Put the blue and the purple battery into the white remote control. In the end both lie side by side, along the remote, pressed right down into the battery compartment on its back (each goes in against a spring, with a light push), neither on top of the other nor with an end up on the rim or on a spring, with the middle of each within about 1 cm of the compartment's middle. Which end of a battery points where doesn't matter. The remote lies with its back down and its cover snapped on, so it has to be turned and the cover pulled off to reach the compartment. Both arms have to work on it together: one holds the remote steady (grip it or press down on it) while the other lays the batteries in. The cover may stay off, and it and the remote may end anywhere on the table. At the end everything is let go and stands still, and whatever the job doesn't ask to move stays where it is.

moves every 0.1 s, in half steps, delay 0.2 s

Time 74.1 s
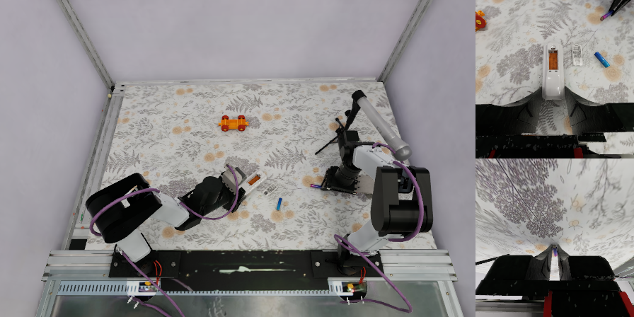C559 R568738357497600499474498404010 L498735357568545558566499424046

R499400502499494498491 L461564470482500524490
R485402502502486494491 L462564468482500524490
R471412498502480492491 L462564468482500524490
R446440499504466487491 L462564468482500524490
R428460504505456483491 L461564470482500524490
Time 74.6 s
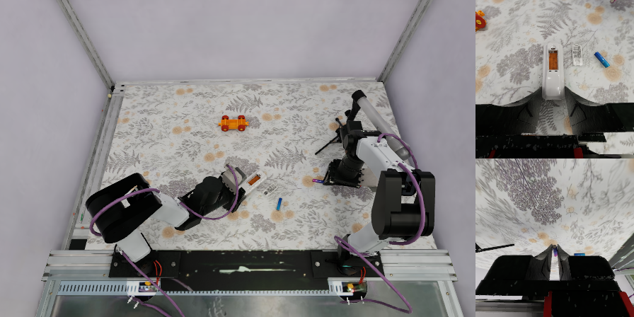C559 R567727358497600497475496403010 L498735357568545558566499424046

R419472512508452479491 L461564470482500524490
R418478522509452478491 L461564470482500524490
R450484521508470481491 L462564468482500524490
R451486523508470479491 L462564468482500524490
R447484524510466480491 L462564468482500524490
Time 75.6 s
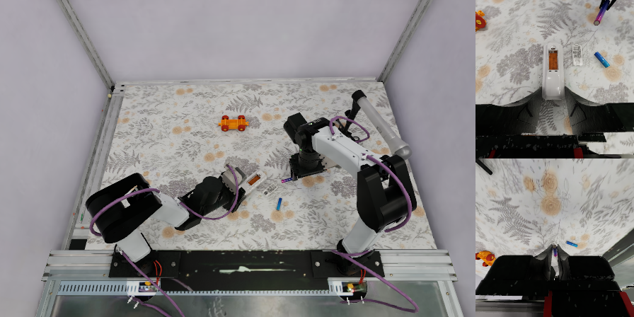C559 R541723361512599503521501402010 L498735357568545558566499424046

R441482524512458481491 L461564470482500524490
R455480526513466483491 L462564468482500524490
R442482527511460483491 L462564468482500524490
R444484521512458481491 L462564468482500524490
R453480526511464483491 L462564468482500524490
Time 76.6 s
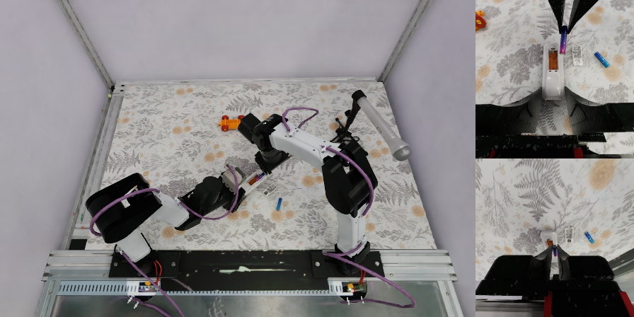C559 R518723368521596518557503418010 L498735357568545558566499424046

R486492511508482488492 L462564468482500524490
R495490511507486490492 L462564468482500524490
R495494509507488492492 L462564468482500524490
R495494509508490494492 L462564468482500524490
R495496511508490494492 L461564470482500524490
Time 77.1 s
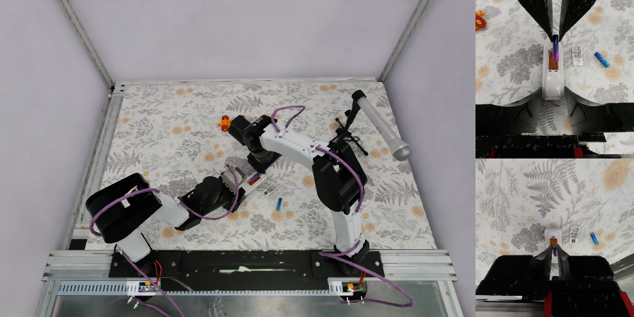C559 R514725369523595521565501424010 L498735357568545558566499424046

R495502511508492494492 L461564470482500524490
R495506509508492494492 L461564470482500524490
R495508509508492494492 L462564468482500524490
R498504508508492494492 L462564468482500524490
R500502506508492494492 L462564468482500524490
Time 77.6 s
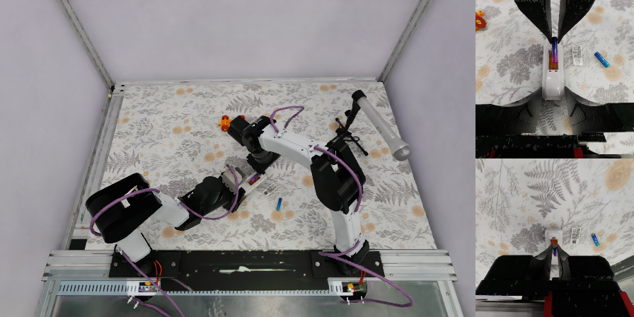C559 R514726369523595521565501424010 L498735357568545558566499424046

R500500506506492493492 L462564468482500524490
R501498504506492493492 L461564470482500524490
R500496506506492493492 L462564468482500524490
R500496506506492493492 L461564470482500524490
R500496506506492493492 L462564468482500524490
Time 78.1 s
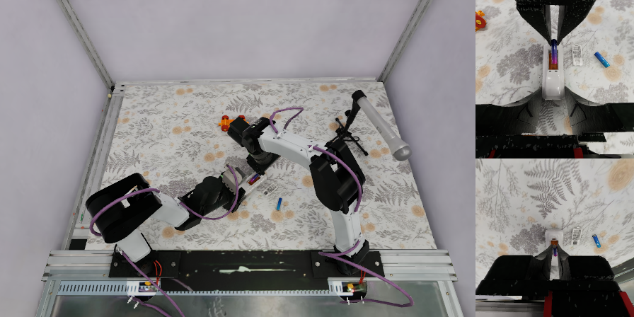C559 R514727369523595522565501424010 L498735357568545558566499424046

R500496506506492493492 L461564470482500524490
R500494506506492493492 L462564468482500524490
R499494504506494495492 L462564468482500524490
R499494504505496497492 L462564468482500524490
R499496504 L461564470482500524490
R499496504 L461564470482500524490
R499496504 L462564468482500524490
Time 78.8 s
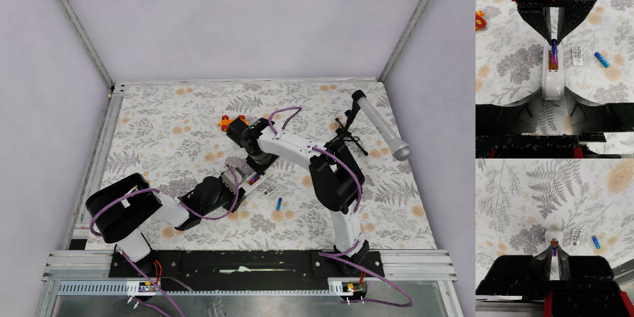C559 R514727369524594523567501426010 L498735357568545558566499424046

R499496502 L462564468482500524490
R499496502 L462564468482500524490
R499496502 L461564470482500524490
R499496502 L461564470482500524490
R499496502 L462564468482500524490
R499496502 L462564468482500524490
R499496502 L462564468482500524490
R499496502 L461564470482500524490
L462564468482500524490
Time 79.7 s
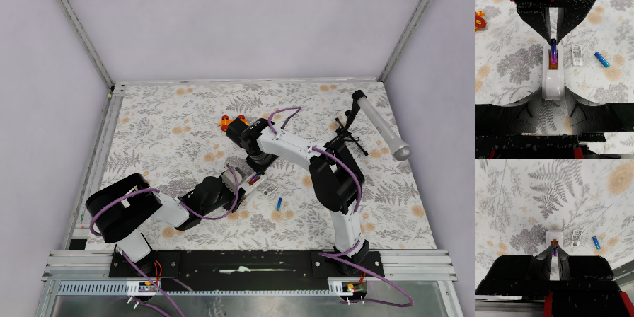C559 R514727370525594524568501426010 L498735357568545558566499424046

L462564468482500524490
L462564468482500524490
R499500502 L461564470482500524490
R501502502500500500492 L461564470482500524490
R504506501 L462564468482500524490
R506508502498500499492 L462564468482500524490
R508510500497500497492 L462564468482500524490
R508514500 L461564470482500524490
R509516498495500496492 L461564470482500524490
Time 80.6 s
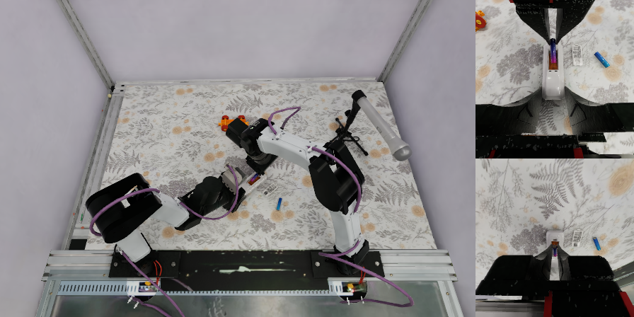C559 R514727370525594525568502427010 L498735357568545558566499424046

R509520498495500496492 L462564468482500524490
R507522496493500494492 L462564468482500524490
R507524496493502494492 L462564468482500524490
R508526494493502494492 L461564470482500524490
R508526494495502496492 L461564470482500524490
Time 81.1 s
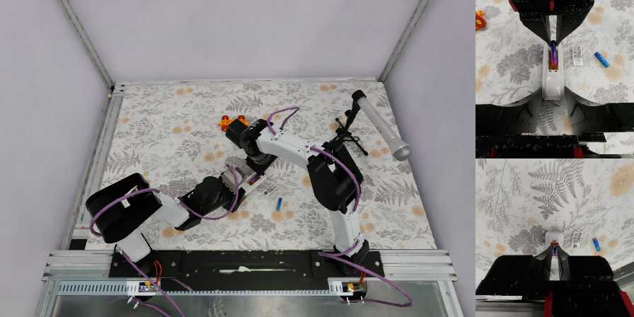C559 R514728370526594524569500428009 L498735357568545558566499424046

R506522493495502496492 L462564468482500524490
R506524493495502496492 L462564468482500524490
R507526492493502494492 L462564468482500524490
R509528492493502494492 L461564470482500524490
R509528492493502494492 L461564470482500524490
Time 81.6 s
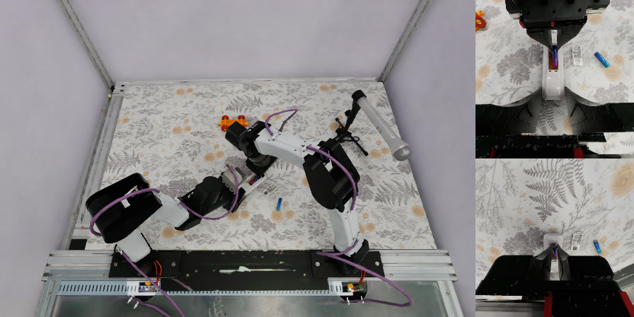C559 R514731370527594523569498428009 L498735357568545558566499424046

R509528492493502494492 L462564468482500524490
R504524487492502498492 L462564468482500524490
R499522483492502500492 L462564468482500524490
R494520477489500501492 L461564470482500524490
R489516474489500503492 L461564470482500524490
R484514468488500505492 L462564468482500524490
R479512465488500507492 L462564468482500524490
R476510462485498508492 L462564468482500524490
R473508457485498510492 L461564470482500524490
R476506460485500510492 L462564468482500524490
R480504463485502510492 L462564468482500524490
R475502459484500512492 L462564468481500523490
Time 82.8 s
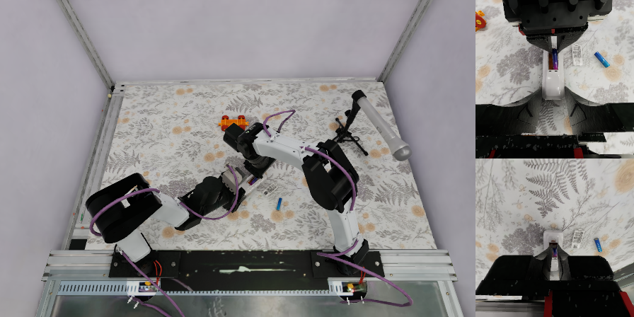C559 R512731368526594523570498429009 L498735357568545558566499424046

R473502457483500514492 L461564470482500524490
R473502457483500514492 L462564468482500524490
R475502457483500514492 L462564466482500524490
R475502457483500514492 L462564468482500524490
R475502457483500514492 L461564470482500524490
R475502457483502514492 L461564470482500524490
R475502457483500514492 L461564470482500524490
R475502459483500514492 L462564468482500524490
R475502459483500514492 L462564468481500523490
R481500472489502507514 L462564468481500523490
R491498483494504505508 L462564468482500524490
R491498483494504505507 L464564466482500524490
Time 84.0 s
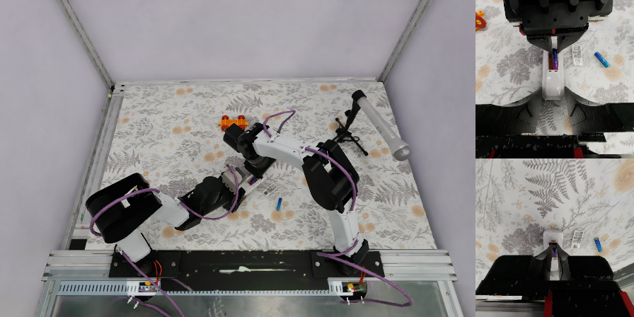C559 R513731368526594523570498428010 L498735357568545558565499424046

R504494499501506498500 L462564466481500523490
R516490511504508495500 L461564470482500524490
R519490514504508495500 L461564470482500524490
R517482513504508495500 L462564468482500524490
R517474513503508497500 L462564468481500523490
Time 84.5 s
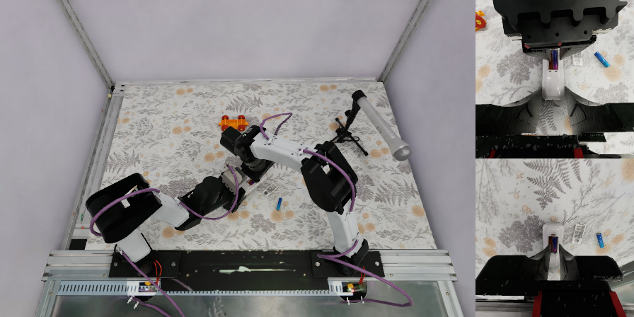C559 R510731365524594522571498430017 L498735357568545558565499424046

R514470515498508508500 L462564468481500523490
R511466518492508519500 L462564468482500524490
R508464521485506535500 L462564466482500524490
R502462521482504547500 L462564466482500524490
R495464515487500542500 L461564470482500524490
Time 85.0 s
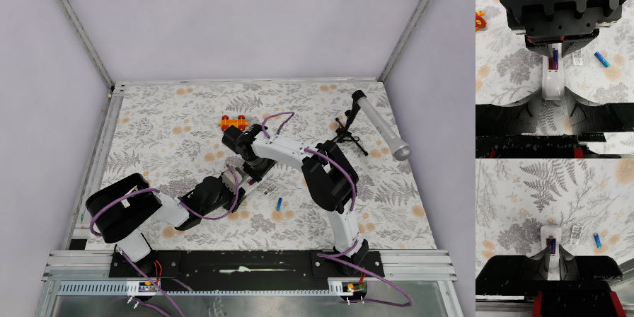C559 R512731366524595519570496428017 L498735357568545558565499424046

R489472507491498529500 L461564470482500524490
R485480500497496518500 L461564470481500523490
R488486499499498512500 L462564468481500523490
R491486502499500510500 L462564468482500524490
R493486504500500508500 L462564468482500524490
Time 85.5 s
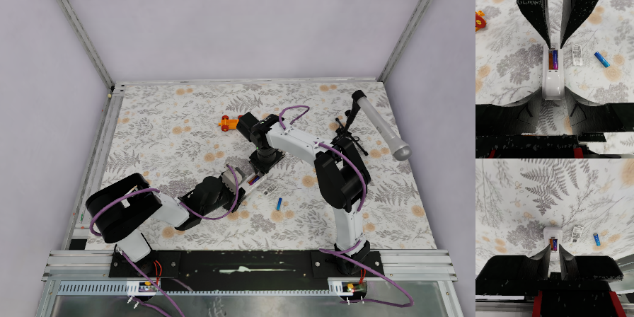C559 R513728368510599512568502427017 L498735357568545558565499424046

R495486503500500508500 L462564468482500524490
R494486505502500509500 L462564468481500523490
R494486505502500507500 L462564468481500523490
R496486505502500507500 L462564468482500524490
R497486503500500506500 L462564466482500524490
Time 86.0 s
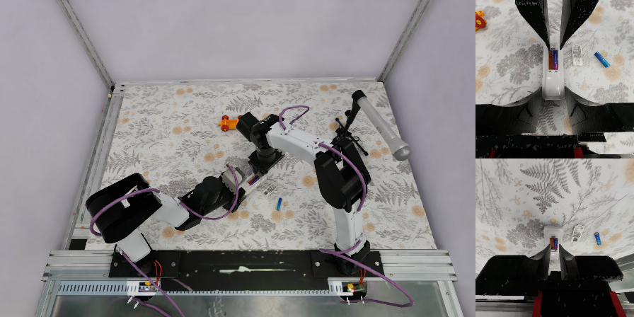C559 R512728368508599511568502427017 L498735357568545558565499424046

R497486503500500506500 L462564466482500524490
R497486503502500507500 L462564468481500523490
R497486503502500507500 L461564470482500524490
R497486503502500507500 L461564470482500524490
R496484505502500507500 L462564468481500523490
R496484505502500507500 L462564468481500523490
R496484505502500507500 L462564468482500524490
R496484505502502507500 L462564466482500524490
R496484505502502507500 L464564466481500523490
R496484505502502507500 L462564468481500523490
R496484505502502507500 L461564470482500524490
R496484505502502507500 L462564468482500524490
R496484505502502507500 L462564466481500523490
R497486503 L462564468482500524490
R497490503 L462564468481500523490
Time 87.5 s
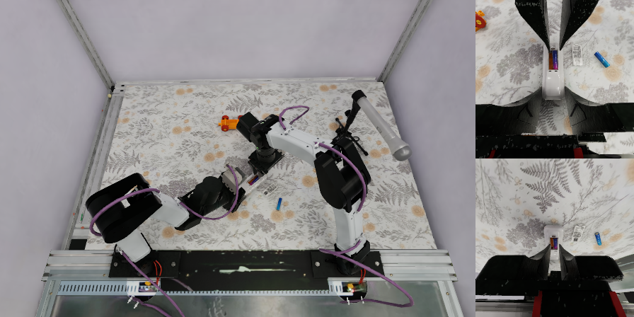C559 R512728368507599511568503427017 L498735357568545558565499424046

R499496502 L462564468481500523490
L462564468481500523490
R504502501 L462564468482500524490
R504502501 L462564468482500524490
R504502501498500499483 L462564468481500523490
R504502501498500499483 L462564468481500523490
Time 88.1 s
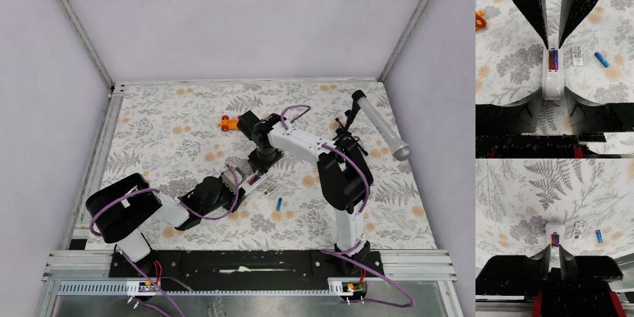C559 R511726368505599512568505427017 L498735357568545558565499424046

R503502503498500499490 L462564468482500524490
R503502503 L462564466482500524490
R503502503 L462564466481500523490
R503502503 L462564468481500523490
R503508503 L461564470482500524490
R505512504499500498500 L462564468482500524490
R505516504497500495500 L462564466481500523490
R506522502495500494500 L462564468481500523490
R506526502495500494500 L462564468482500524490
R506530502493500494500 L462564468482500524490
R508534502494500492500 L462564466481500523490
R508540500492500491500 L462564468481500523490
R508542500492500491500 L462564468482500524490
R508544500490500491500 L462564468482500524490
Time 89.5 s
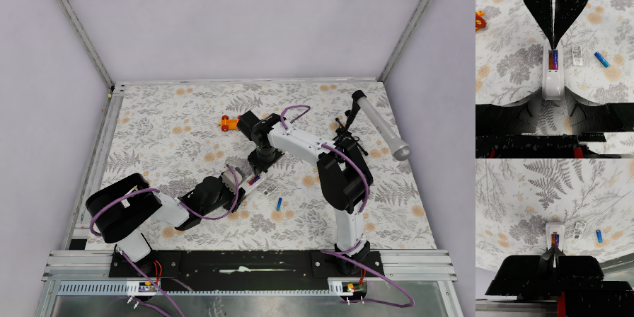C559 R511726368505599511568505427000 L498735357568545558565499424046

R508542500490500491500 L462564468482500524490
R511544499490500491500 L462564468481500523490
R509542498492500491500 L462564468482500524490
R508538500492500491500 L462564468482500524490
R511540499492500491500 L462564468481500523490
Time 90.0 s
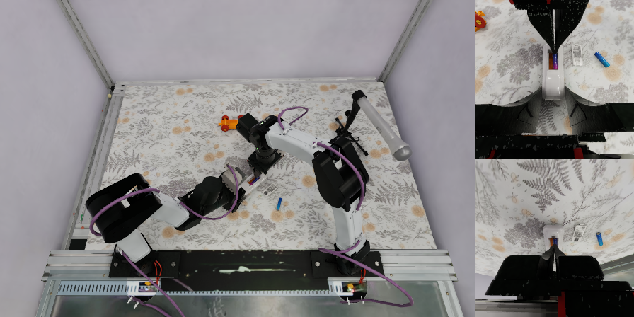C559 R511730367507599509569502427000 L498735357568545558565499424046

R511544497490500491500 L461564470482500524490
R510542495490500491500 L462564468482500524490
R511542493488500490500 L462564466482500524490
R510540486486500492500 L462564468482500524490
R510542482484500491500 L461564470481500523490
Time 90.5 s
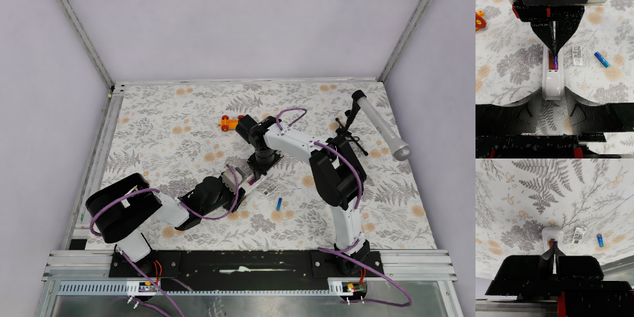C559 R512732367508599507569500427000 L498735357568545558565499424046

R510538482484500491500 L461564470481500523490
R511538478484498491500 L462564468482500524490
R510540472480498490500 L462564468482500524490
R510542472480498490500 L462564468482500524490
R510542472480498490500 L462564468481500523490
R512540472480498490500 L462564468481500523490
R512540472480498490500 L462564468482500524490
R512540472482498490500 L462564466482500524490
R512540472482498490500 L462564466481500523490
R512540474482498490500 L462564468481500523490
R512540474483498489500 L461564470482500524490
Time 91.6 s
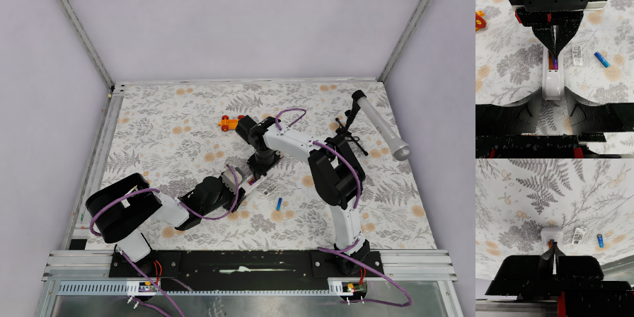C559 R511733367508600506569499428000 L498735357568545558565499424046

R514540475483498489500 L462564468482500524490
R514540475483498489500 L462564468481500523490
R515540477483500489500 L462564468481500523490
R514540475483498489500 L462564468481500523490
R514540475483498489500 L462564466482500524490
R514540475483498489500 L462564466482500524490
R516540475483498489500 L462564468481500523490
R514540475483498489500 L461564470481500523490
R513540477484500489500 L461564470482500524490
R515540477484500489500 L462564466482500524490
R515540477484500489500 L462564468482500524490
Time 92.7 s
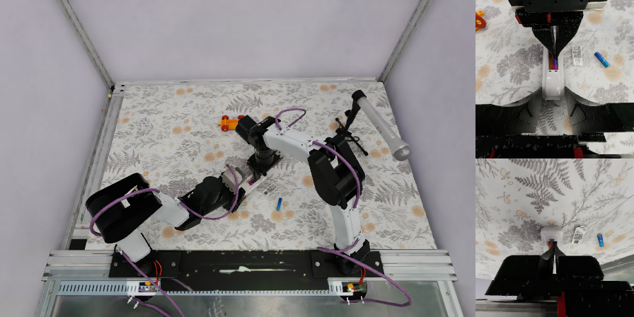C559 R511733366508600505569498428000 L498735357568545558565499424046

R512516481484500489532 L462564468481500523490
R509492484484500489532 L461564470481500523490
R505470489484500489528 L462564468481500523490
R511454484483500487508 L462564468482500524490
R513448485495492490500 L462564468482500524490
R520452475500486492500 L462564468482500524490
R539472451507472490500 L461564470482500524490
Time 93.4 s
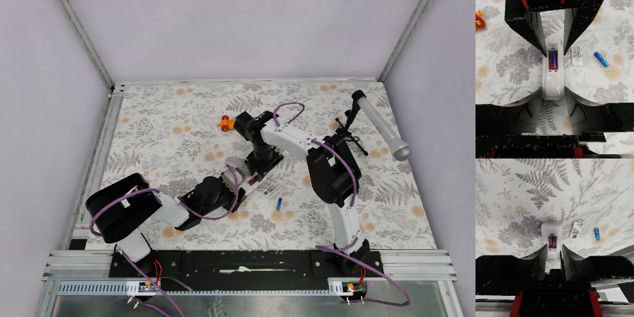C559 R510728366509600500569494428032 L498735356568545558565499424046

R552474436515462490500 L461564470482500524490
R558478432523452492500 L461564470482500524490
R552480444530450496500 L462564468482500524490
R549488456534448498500 L462564468482500524490
R544496463535450496500 L462564468482500524490
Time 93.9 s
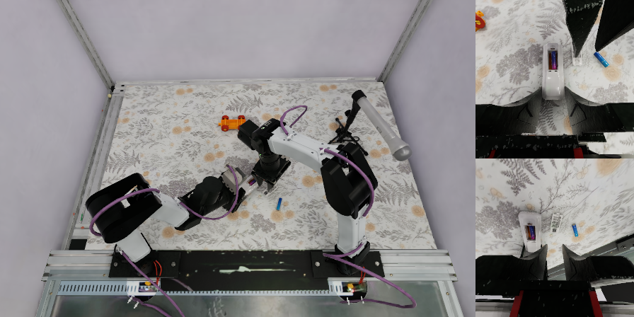C559 R518724353513599503580491441032 L498735356568545558565499424046

R530496484528462496500 L462564468482500524490
R523500492528466498500 L461564470482500524490
R520504496526470497500 L461564470482498524490
R523508492524472497500 L461564470482498524490
R515508498520480497500 L462564468482500524490
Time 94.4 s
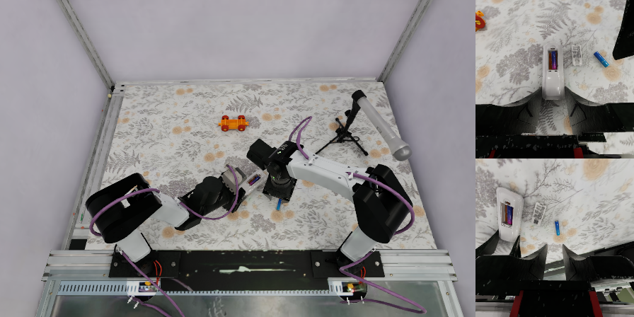C559 R526724343511598518593497463032 L498735356568545558565499424046

R504512514517490499500 L461564470482498524490
R501518517513496498500 L459564469482498524490
R499522516511498497500 L461564470482498524490
R499522516511498497500 L459564471482498524490
R499522516511500497500 L459564471482498524490
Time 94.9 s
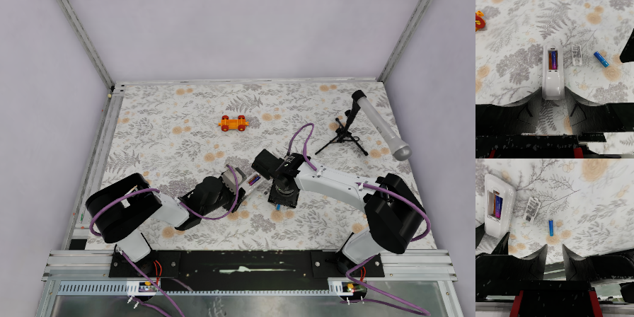C559 R529726340509597523596498472032 L498735356568545558565499424046

R502524515509500497500 L459564471482498524490
R500522515509500497500 L461564470482500524490
R500518515507500496500 L461564470482500524490
R500514515507500496500 L462564468482500524490
R500510515507500496500 L462564468482500524490
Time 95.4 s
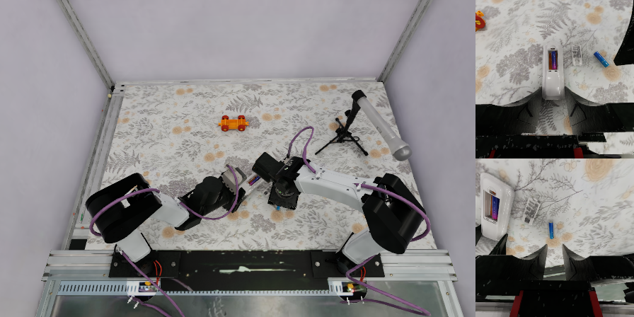C559 R529729340508597524596499472032 L498735356568545558565499424046

R502508513507500496500 L462564468482500524490
R505510512506500495500 L461564470482498524490
R505508512506500493500 L461564470482498524490
R505508512506500493500 L461564470482498524490
R503508511506500495500 L459564471482498524490
R505508512506500495500 L459564469482498524490
R505508512506500493500 L459564469482498524490
R505508512506500493500 L461564470482498524490
R505508512506500495500 L459564471482498524490
R505508512506500495500 L459564471482498524490
R505508512506500495500 L460564472482498524490
R503508511506500495500 L461564470482498524490
R503508511506500495500 L461564470482500524490
R503508509506500495500 L461564470482498524490
R505508510506500495500 L461564470482498524490
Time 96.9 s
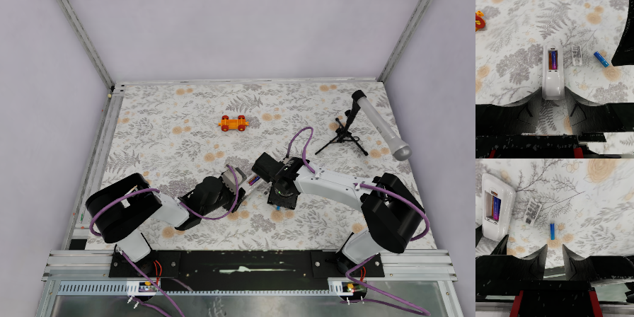C559 R528730340508596525596500473032 L498735356568545558565499424046

R506508508506500495500 L461564470482500524490
R503506509506500495500 L459564471482498524490
R503506509506500495500 L459564469482498524490
R503504509506500495500 L462564468482500524490
R503504509506500495500 L461564470482500524490
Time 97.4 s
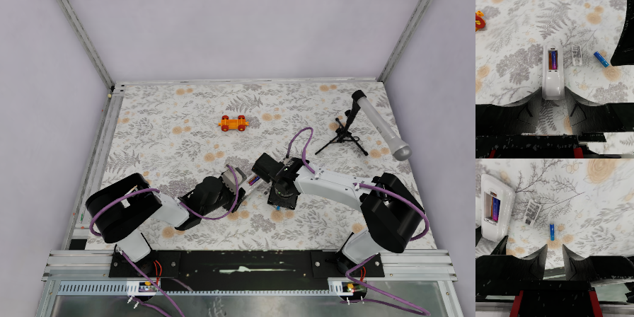C559 R529730341508596526596499473032 L498735356568545558565499424046

R502504509504500495500 L459564471482498524490
R502504507 L461564470482500524490
R499512510 L462564468482500524490
R494516513 L462564468482500524490
R492522514 L462564468482500524490
R490524514505500497500 L461564470482500524490
R492522514506500500500 L461564470482500524490
R495522511506500500500 L462564468482500524490
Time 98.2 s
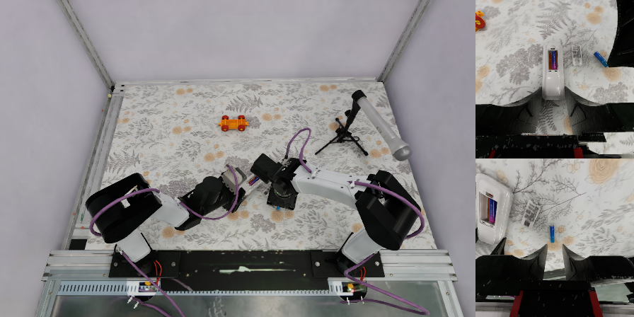C559 R528732341509596525596498473032 L498735356568545558565499424046

R499524510505500497500 L462564468482500524490
R499524510 L462564468482500524490
R500522508 L461564470482500524490
R502520507 L461564470482500524490
R503518505504500495500 L461564470482500524490
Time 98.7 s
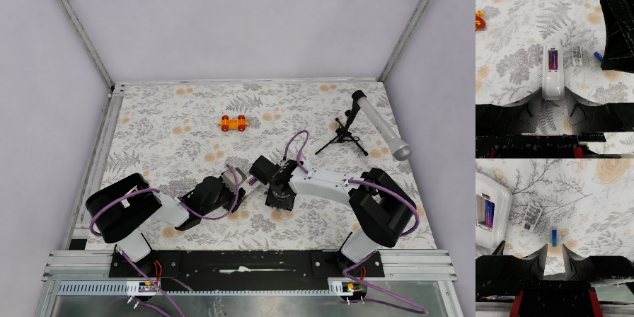C559 R528736342509596525596498473032 L498735356568545558565499424046

R503518505502500494500 L462564468482500524490
R505518506502500492500 L462564468482500524490
R505520504500500492500 L462564468482500524490
R505518504500500492500 L462564468482500524490
R505518504500500492500 L461564470482500524490
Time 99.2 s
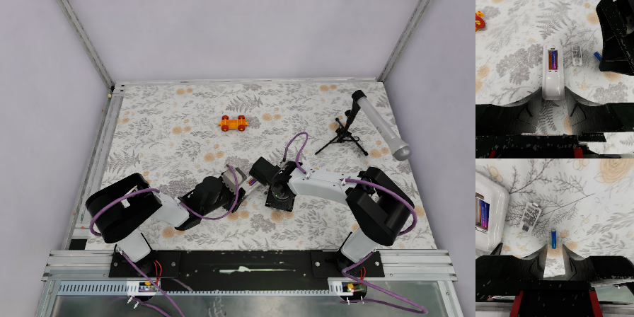C559 R528737341509596525596498473032 L498735356568545558565499424046

R505518504500500492500 L461564470482500524490
R505518504500500492500 L461564470482498524490
R505518504500500492500 L462564468482500524490
R505518504500500492500 L462564468482500524490
R505518504500500492500 L461564470482498524490
R505518504500500492500 L461564470482498524490
R503510509504500495500 L461564470482498524490
R500500513506500500500 L459564469482498524490
R499498516506500500500 L460564472482498524490
R501498519506500500500 L459564471482498524490
R499502516507500498500 L459564471482498524490
R502506515505502497500 L461564470482498524490
R502510513504502495500 L461564470482498524490
R505514512502502494500 L461564470482500524490
R505514512502502494500 L459564471482498524490
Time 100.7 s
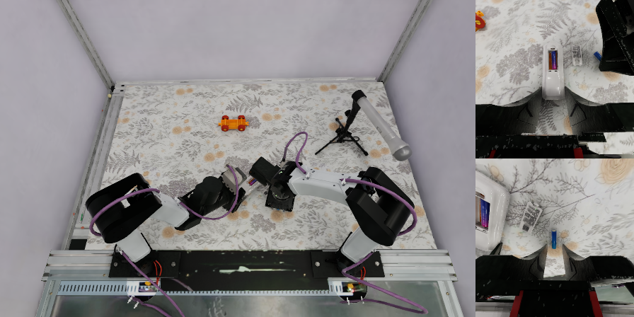C559 R528737341509596525597498475032 L498735356568545558565499424046

R505514512502502494500 L461564470482498524490
R505514512502502494500 L462564468482500524490
R505514512502502494500 L461564470482498524490
R505514512502502494500 L459564471482498524490
R505514512502502494500 L461564470482498524490
R505514512502502494500 L461564470482498524490
R505514512502502494500 L461564470482498524490
R502510513503502497468 L459564471482498524490
R502506513505502497468 L459564471482498524490
R505506512504502495478 L461564470482498524490
R508508509504504495492 L461564470482500524490
R508508509504504495491 L461564470482498524490
R508508509504504495492 L459564469482498524490
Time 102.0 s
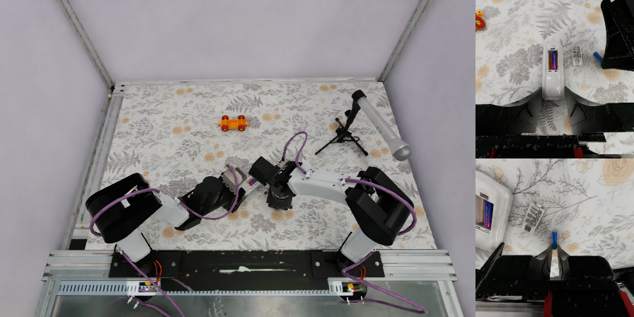C559 R527737342508596526597498475010 L498735356568545558565499424046

R508508509502502494492 L461564470482500524490
R508508509502502494492 L459564471482498524490
R508506509502502494492 L461564470482498524490
R506508508502502494491 L462564468482500524490
R507500504502504494492 L461564470482500524490
R506494500502504494492 L459564471482498524490
R505482497502502494492 L461564470482500524490
R503470497502502494492 L462564468482500524490
R504442499502504494492 L462564468482500524490
R497416503 L462564468482500524490
R483408516503510503492 L461564470482500524490
R477412522500516506492 L461564470482498524490
R466438532493528508492 L462564468482500524490
R453462538485538510492 L462564468482500524490
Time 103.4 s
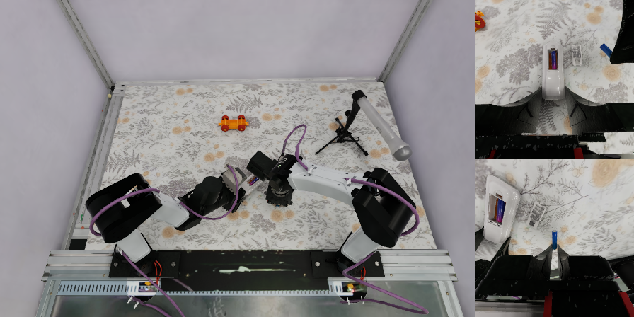C559 R526729343510596525596497474010 L498735356568545558565499424046

R443486546477548514492 L461564470482498524490
R436496546474550517492 L461564470482498524490
R433492545475552520492 L461564470482498524490
R431486544477552522492 L459564471482498524490
R448486528482540518492 L459564471482498524490
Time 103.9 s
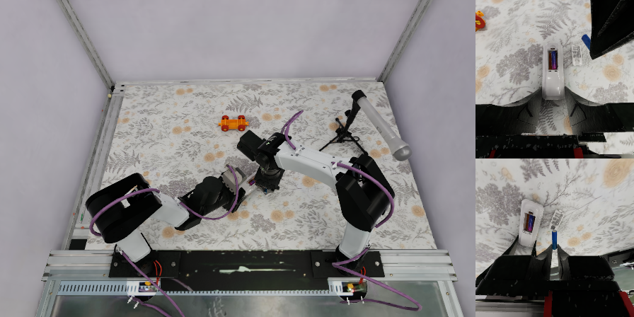C559 R516724352509598517589500454010 L498735356568545558565499424046

R454488522483538516492 L459564471482498524490
R461488518481534513492 L461564470482498524490
R458486523483534514492 L462564468482500524490
R467490519486528512492 L461564470482500524490
R478498510487522509492 L459564471482498524490
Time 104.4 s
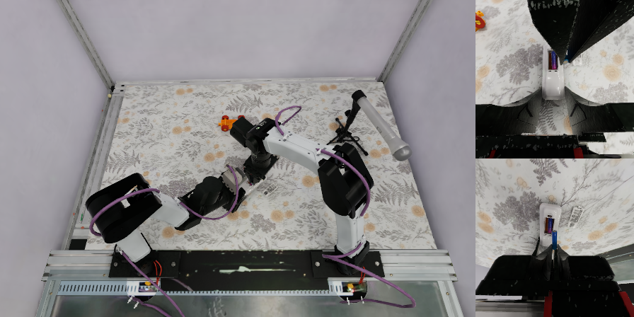C559 R507724360502600507577503436010 L498735356568545558565499424046

R482502505489516507492 L461564470482498524490
R484498504492512506492 L462564468482500524490
R489502503494510505492 L461564470482500524490
R490502505496508505492 L461564470482498524490
R490502505498506506492 L461564470482500524490
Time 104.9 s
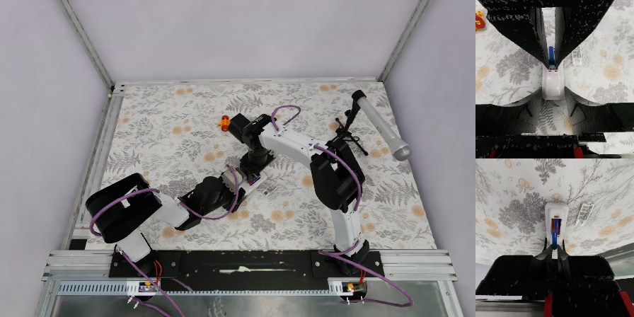C559 R504725362500600502571501430010 L498735356568545558565499424046

R490508505498506506492 L462564468482500524490
R493514504498506506492 L459564469482498524490
R495516503497506503492 L462564468482500524490
R496516501495506503492 L461564470482498524490
R496510501495506503492 L459564471482498524490
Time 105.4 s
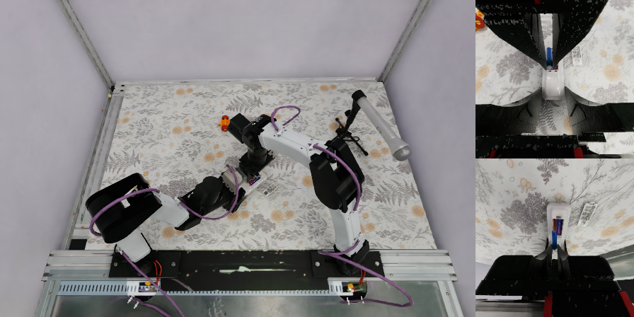C559 R503726362499600503570503429009 L498735356568545558565499424046

R496506501497506503492 L461564470482498524490
R496504501497506503492 L461564470482498524490
R496502501497504503492 L461564470482498524490
R498502499497504503492 L459564471482498524490
R498502499495504503492 L459564471482498524490
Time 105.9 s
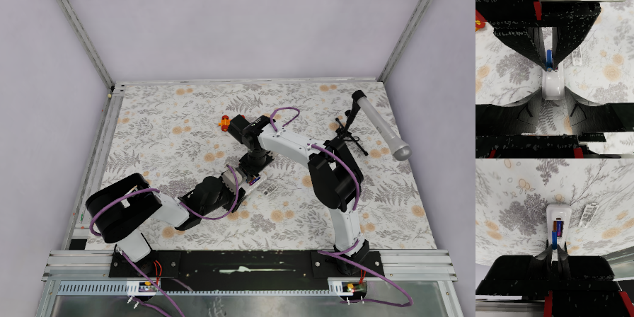C559 R503727362499600503570502429009 L498735356568545558565499424046

R498502499495504503492 L459564469482498524490
R498502499495504503492 L461564470482498524490
R498502499495504503492 L461564470482498524490
R498502499497504503492 L459564469482498524490
L459564471482498524490
L459564471482498524490
L459564469482498524490
L461564470482498524490
L461564470482498524490
